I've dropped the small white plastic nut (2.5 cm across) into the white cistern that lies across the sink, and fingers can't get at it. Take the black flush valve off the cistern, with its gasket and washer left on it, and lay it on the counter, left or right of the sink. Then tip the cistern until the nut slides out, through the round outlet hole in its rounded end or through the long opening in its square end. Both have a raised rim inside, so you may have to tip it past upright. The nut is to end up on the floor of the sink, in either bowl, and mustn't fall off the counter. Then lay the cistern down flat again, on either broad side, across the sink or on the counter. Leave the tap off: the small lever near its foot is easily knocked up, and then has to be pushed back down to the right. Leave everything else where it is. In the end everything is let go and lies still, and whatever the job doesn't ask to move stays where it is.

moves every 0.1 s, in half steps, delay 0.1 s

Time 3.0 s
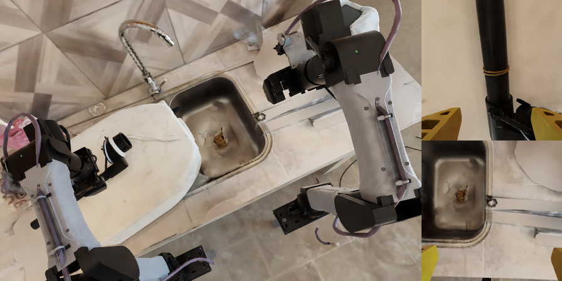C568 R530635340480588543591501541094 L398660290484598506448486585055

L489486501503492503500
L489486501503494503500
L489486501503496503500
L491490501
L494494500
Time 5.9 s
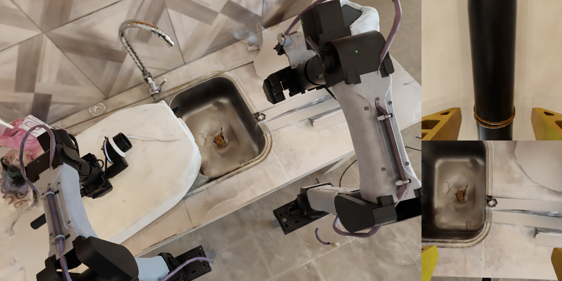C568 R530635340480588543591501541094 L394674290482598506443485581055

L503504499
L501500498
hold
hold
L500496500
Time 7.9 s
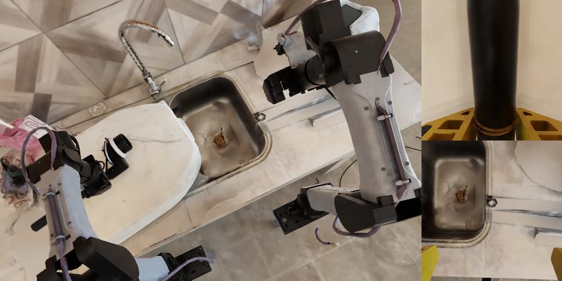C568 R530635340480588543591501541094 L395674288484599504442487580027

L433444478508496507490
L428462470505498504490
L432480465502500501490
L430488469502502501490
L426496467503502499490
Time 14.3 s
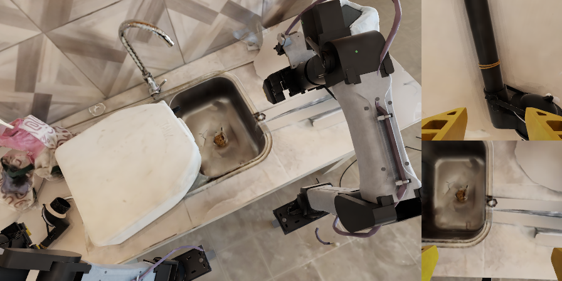C568 R530635340480588543591501541094 L337686245478598503441484579045

L521378532487560525500
L532390538487560527500
L541402543489560528500
L560426549487560525500
L572454551487560521500
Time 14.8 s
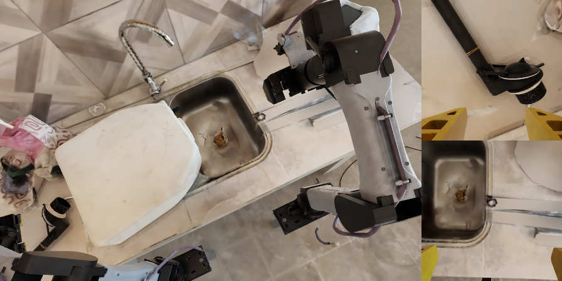C568 R530635340480588543591501541094 L343669251467594507473483595045

L579474555484560518500
L579478553484558518500
L555480537489542515500
L554476535488540517500
L559478538488544517500
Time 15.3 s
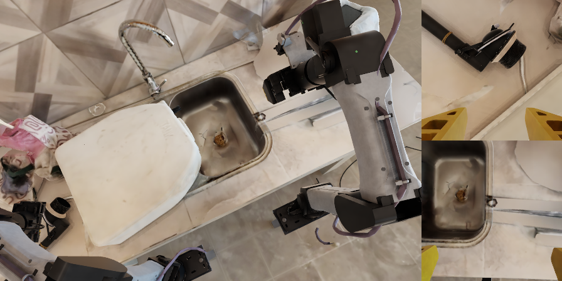C568 R530635340480588543591501541094 L356666260461591513506488599045

L553482532489536513500
L554478535491538516500
L561480539490542518500
L553484532491536514500
L554480535491538516500
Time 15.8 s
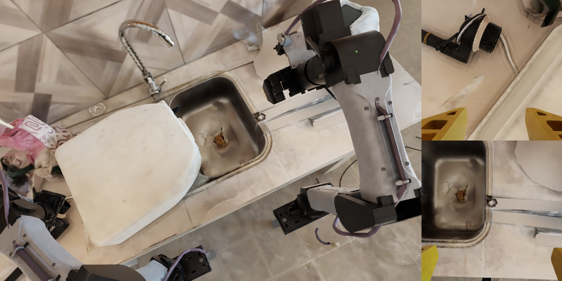C568 R530635340480588543591501541094 L367665267459589518529494595045

L560482536490542518500
L553486532491534514500
L555482533491536516500
L560482536489540520500
L549486529491534516500
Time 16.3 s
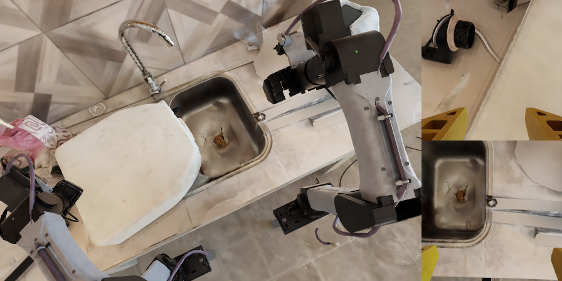C568 R530635340480588543591501541094 L377663274457587523550501587045

L551482529492536516500
L558486534490540518500
L551488529491534514500
L553486532490534518500
L558488536487536519500
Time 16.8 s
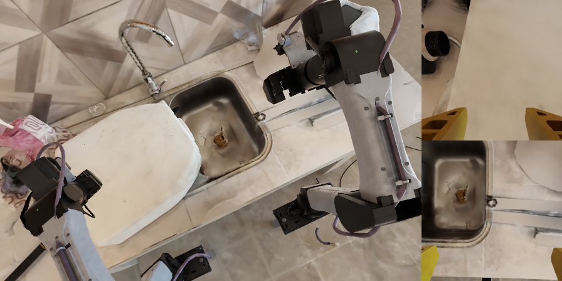C568 R530635340480588543591501541094 L388662282457585530568509573045

L553490530488532517500
L551488529487530519500
L556490533485530520500
L553492530486528518500
L553494532483526520500
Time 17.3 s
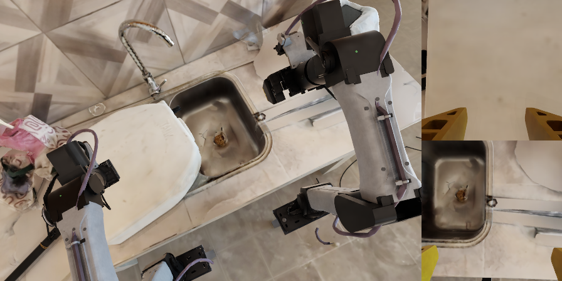C568 R530635340480588543591501541094 L400662290456583533581521555045

L556496535478526522500
L551496536480524521500
L547488543482522522500
L547478549483522526500
L545476550486522525500
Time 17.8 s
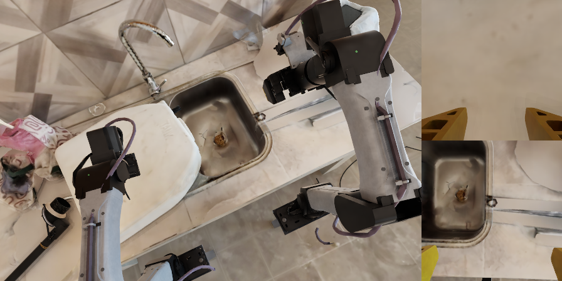C568 R530635340480588543591501541094 L412664297454584530587535535045

L547480549486520525500
L551480550485520527500
L547478549488520523500
L548480552488520523500
L552478555486520525500
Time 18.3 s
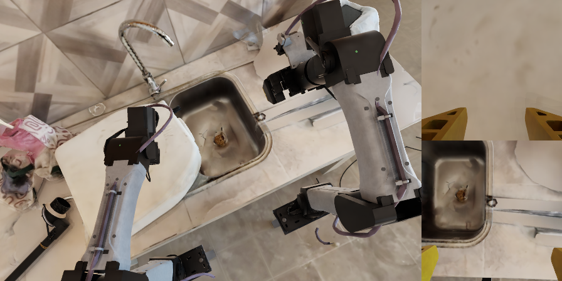C568 R530635340480588543591501541094 L423665307449582526586549514045

L550480552488520523500
L552482555488520523500
L554480553486522525500
L552480553488522523500
L556488554486524523500
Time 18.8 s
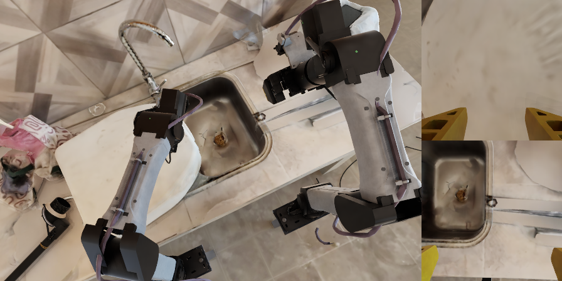C568 R530635340480588543591501541094 L434665317443578524580560495045

L558490555484526524500
L553490551486524523500
L557498550484526522500
L557502552484528524500
L553502549486526523500
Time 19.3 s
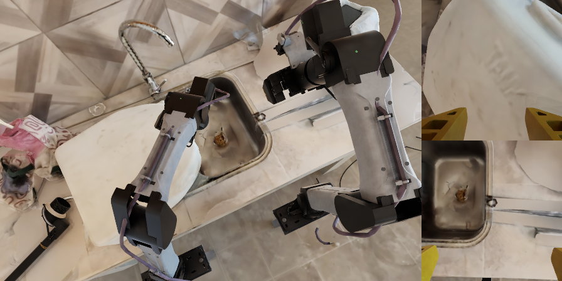C568 R530635340480588543591501541094 L445667327437574523571567476045

L557510546484526524500
L558514547482528523500
L555514545484526522500
L543526548484526522500
L531534554484526522500
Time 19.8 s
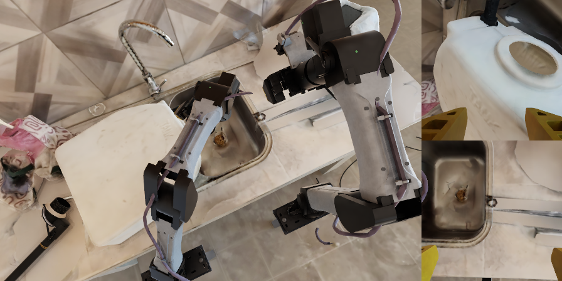C568 R530635340480588543591501541094 L456673336433570524557570457045

L522534554485524520500
L502538551487520519500
L485540552491518514500
L476534549494514513500
L460536544492510512500
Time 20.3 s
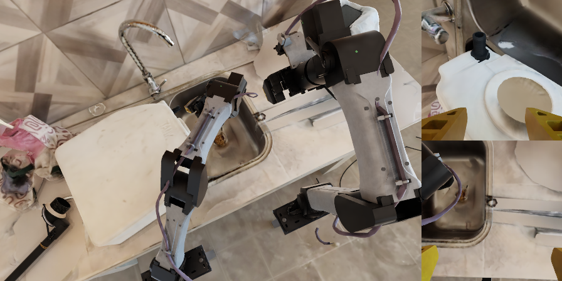C568 R530635340480588543591501541094 L459684346431567527546570446045

L453540539492508512500
L457536536492508510500
L465528524491506510500
L472530516488506511500
L478530516491506510500
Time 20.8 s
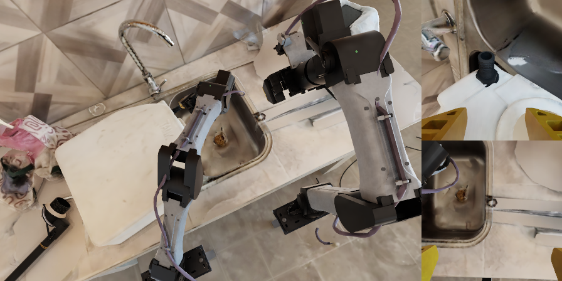C568 R530635340480588543591501541094 L451691353430565528543570444045

L482520517496506507500
L482512515498504508500
L482512509496504507500
L483516507494502506500
L483520507494502506500
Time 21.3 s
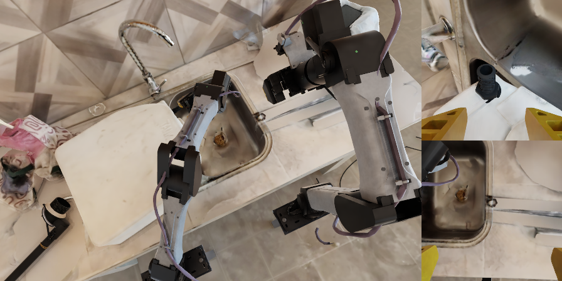C568 R530635340480588543591501541094 L449694357430565529542571443045

L483522507494502506500
L487514508496502507500
L490506505496502505500
L494502504498502506500
L496498505
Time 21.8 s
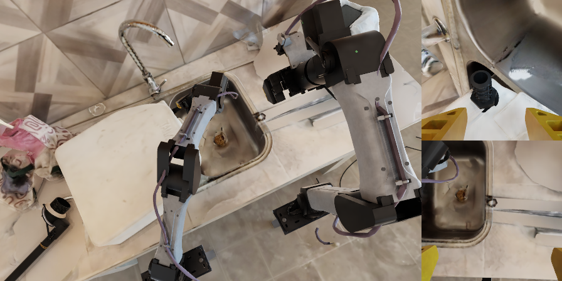C568 R530635340480588543591501541094 L447697357429565528541570441045

L494498504
L494498504
L497500503
L497500503
L499498504
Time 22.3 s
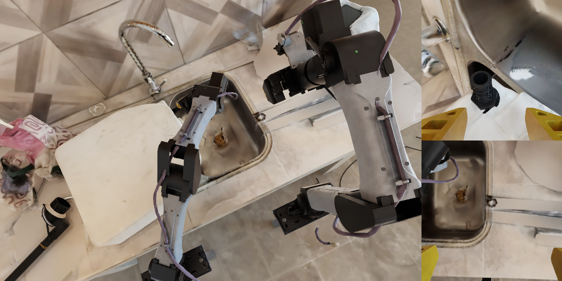C568 R530635340480588543591501541094 L446698357428564528539570440045

L499496504
L499496504
L499496502
hold
hold
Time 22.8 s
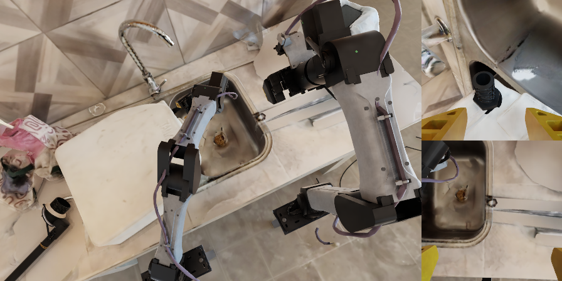C568 R530635340480588543591501541094 L446697358428563528539570440045

hold
L488504511
L474510523
L475510519
L471518512498502499500
L478520510
L480524504494504498500
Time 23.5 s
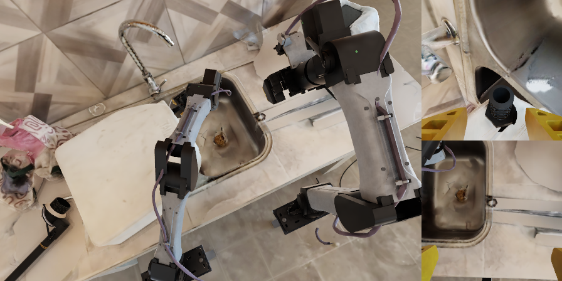C568 R530635340480588543591501541094 L441698363428562530539573444045

L483524494490502499500
L484526491490502499500
L482528490492500499500
L482530490491500501500
L481530487491498501500
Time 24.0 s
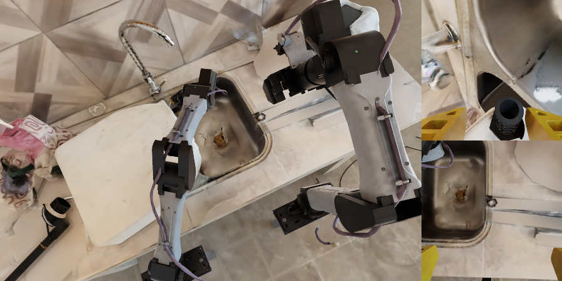C568 R530635340480588543591501541094 L439700364429563531539572443045

L480532485491498501500
L482532486491498501500
L486528485489500501500
L494524485491500501500
L499522485491500501500
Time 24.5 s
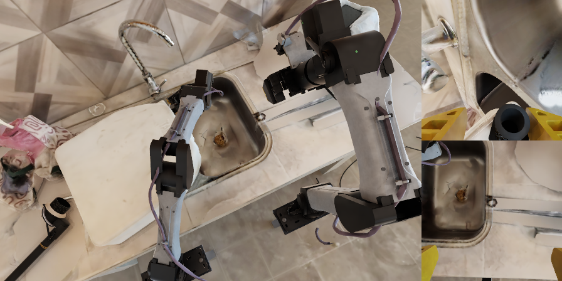C568 R530635340480588543591501541094 L436701365428563530539572443045

L499522485492500499500
L501522485492500499500
L501522485492500499500
L500518487494500500500
L501514490
L500508494
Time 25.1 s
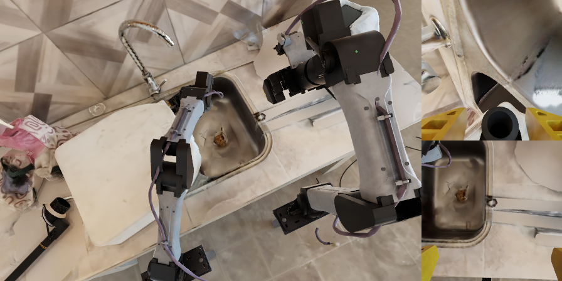C568 R530635340480588543591501541094 L435703363428563528539571441045

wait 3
L501498503
L501498503
L501498503
L501496503
hold
L501496503
L501496503
L501494503500500500460
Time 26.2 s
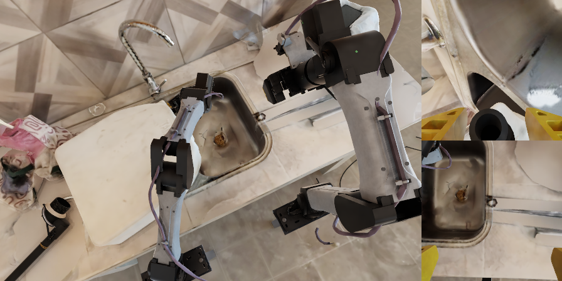C568 R530635340480588543591501541094 L435704362428564527539570440045

L501492504502500501460
L501492504502500501478
L501490504499502502480
L514488509504508501481
L525486514508514501481
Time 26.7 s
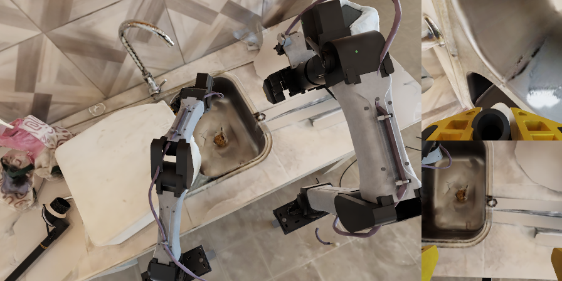C568 R530635340480588543591501541094 L435705362428564527540570441020

L544486502506524500490
L561482486503530499490
L581482472498536499490
L597482460493538502490
L603482456493542502490
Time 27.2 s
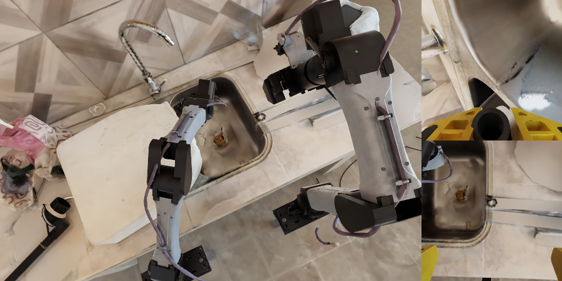C568 R530635340480588543591501541094 L440705361431562538534574442020

L602482453493542502490
L597484450491542501490
L590484450491542501490
L587484446491544501490
L588486443491546503490
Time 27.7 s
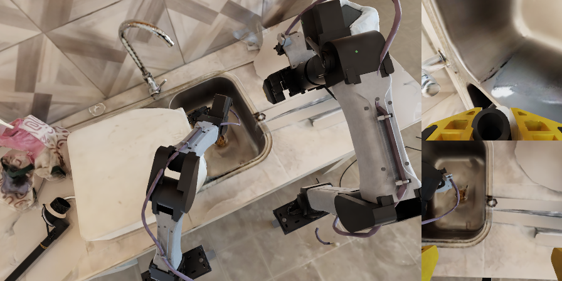C568 R530635340480588543591501541094 L454705353440561551522575437020

L585488439488548504490
L584490435488548504490
L577492433487548506490
L572492429487550506490
L566492427489550507490
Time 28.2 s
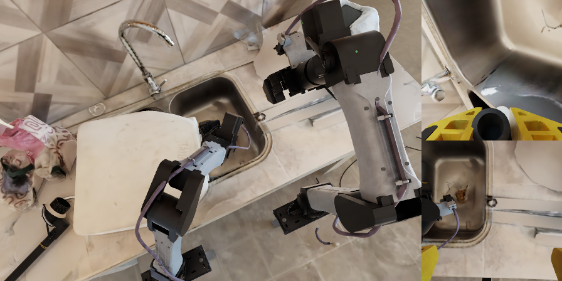C568 R530635340480588543591501541094 L465704342452561563510575434020

L561492423489550509490
L555492421489550509490
L551492420491548510490
L547492421491548510490
L544494424492548512490
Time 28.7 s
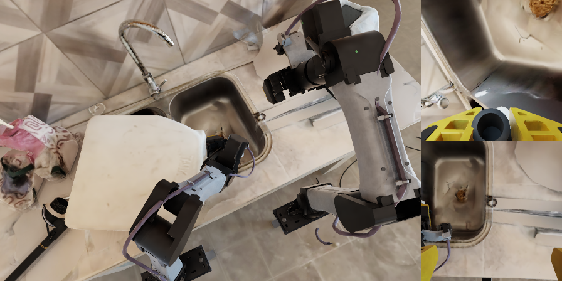C568 R530635340480588543591501541094 L473705328466562571496574433020

L536494442492540512490
L531494449492536512490
L526494454494534513490
L524496451494534513490
L523496457493532515490
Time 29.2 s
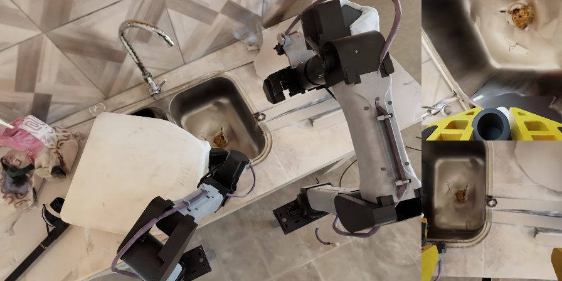C568 R530635340480588543591501541094 L476705318477563574487574434020

L519496466495528515490
L518496470495526515490
L516498470495524515490
L514498469495524515490
L512498468495524515490
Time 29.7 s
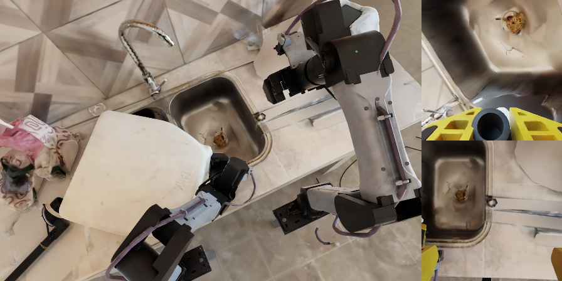C568 R530635340480588543591501541094 L477705314481563575483573434020

L511500468495524515490
L509500471495522515490
L510500476495520515490
L508500482495518515490
L508498482495518515490
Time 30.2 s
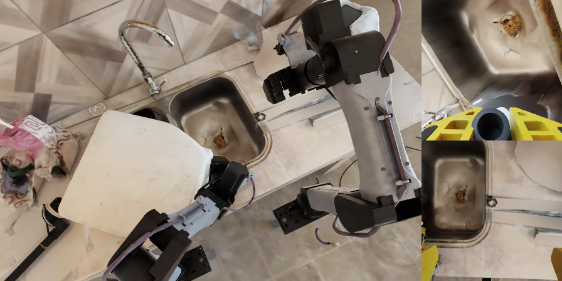C568 R530635340480588543591501541094 L478705311484563576481573435020

L508498482495518515490
L508498482495518515490
L508498488497516516490
L506498489497514516490
L505498491497514516490
L501498496498512514490
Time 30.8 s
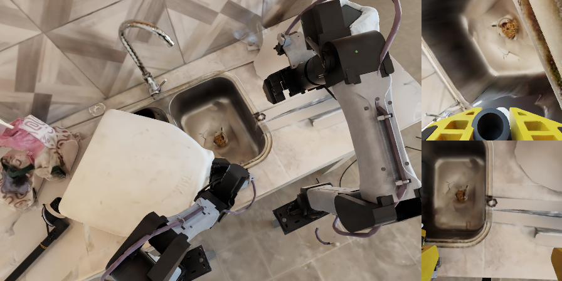C568 R530635340480588543591501541094 L479705310486564575479573435020

L498496499500508513490
L496496501500506513490
L491496501501502511490
L491494503503500509490
L490494505504498508490
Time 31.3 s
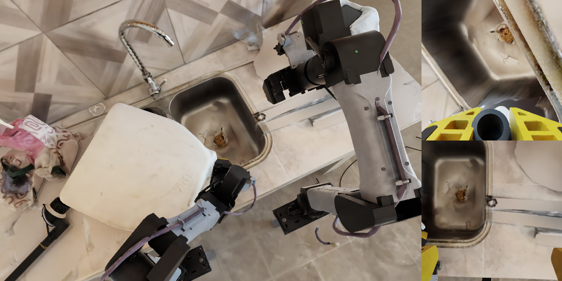C568 R530635340480588543591501541094 L481705309489565575474571435020

L488496504504496508490
L488496504502496507490
L488496504503496505490
L488496504503496505490
L488496504503496505490
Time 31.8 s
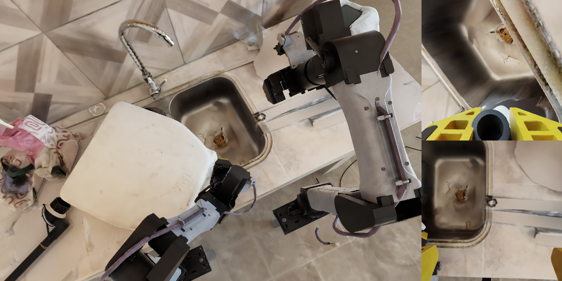C568 R530635340480588543591501541094 L481705309489565575472570435020

L488496504503496503490
L490496505503496503490
L489496503503496505490
L491496503503496503490
L491496503
L492498504
L497498503
L499498504
L501498503
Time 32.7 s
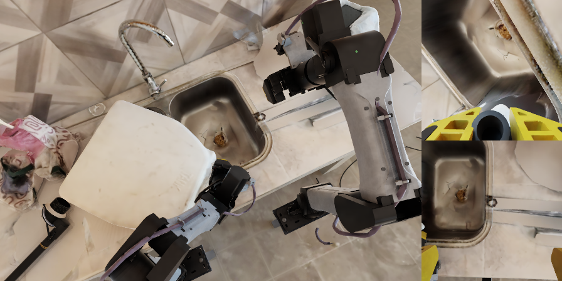C568 R530635340480588543591501541094 L480705309487565575470570435020

L503498503
L503498503
L503498503
L504498501
L513496492501506496490
L519496481501512496490
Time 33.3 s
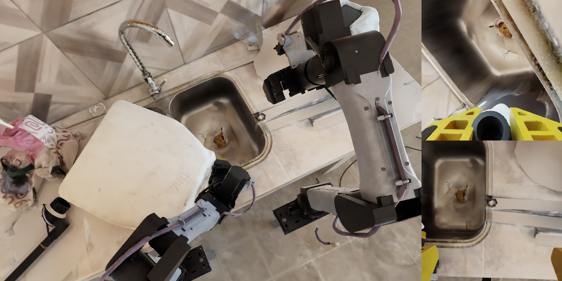C568 R530635340480588543591501541094 L479705309486564576470570435020

L524498459499520496490
L533500439497530497490
L542502430495536496490
L548502430495540496490
L555502434495542496490
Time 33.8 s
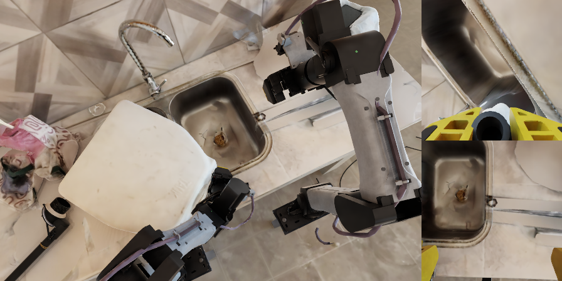C568 R530635340480588543591501541094 L480705301492562578464571440020

L559502437493544496490
L562502440493544496490
L562504440491546495490
L564504441492546493490
L565504441492548493490
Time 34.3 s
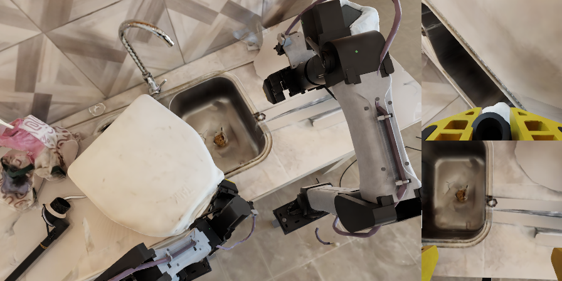C568 R530635340480588543591501541094 L486704291505562579452571448020

L567504442492548493490
L569504443490550492490
L569504443490550492490
L569504443490552492490
L570506441488554492490
